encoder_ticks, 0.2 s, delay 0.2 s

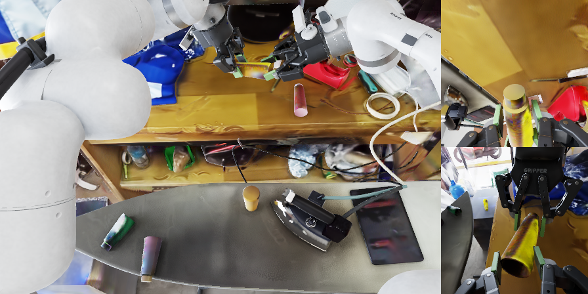R joints -46 86 74 -83 -15 123 -91, 691 -46 137, -10 89 -44, 99 10 0, 51. L joints -1 53 -15 -67 -16 114 -74, 714 26 119, -14 -43 -89, 95 -31 0, 45. Camera -5 -9 845, 53 9 -84, 5 -100 -8
1529,3028,2892,1108,1875,3443,1018,51,2036,2653,1875,1288,1864,3348,1201,45

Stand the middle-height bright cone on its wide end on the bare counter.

1530,3029,2892,1109,1874,3444,1018,11,2037,2653,1875,1289,1864,3348,1201,0
